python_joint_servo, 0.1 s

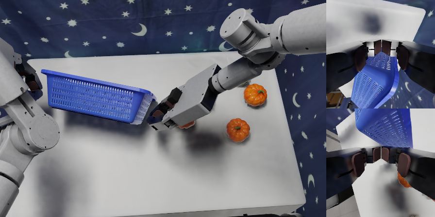R joints 29 98 112 85 -140 -28 102, 413 32 136, 4 58 -81, 85 -45 -28, 14. L joints 21 103 60 77 -148 130 -69, 530 399 151, 12 -14 -98, 99 5 11, 13. Camera 66 21 1018, 40 -3 -92, -7 -100 0
right.servo_j([0.503, 1.710, 1.960, 1.484, -2.441, -0.485, 1.781])
right.gripper.move(0.014)
left.servo_j([0.364, 1.803, 1.042, 1.342, -2.575, 2.268, -1.198])
left.gripper.move(0.013)

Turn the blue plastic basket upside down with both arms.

right.servo_j([0.514, 1.723, 1.992, 1.533, -2.412, -0.338, 1.690])
right.gripper.move(0.013)
left.servo_j([0.445, 1.843, 1.009, 1.518, -2.623, 2.229, -1.164])
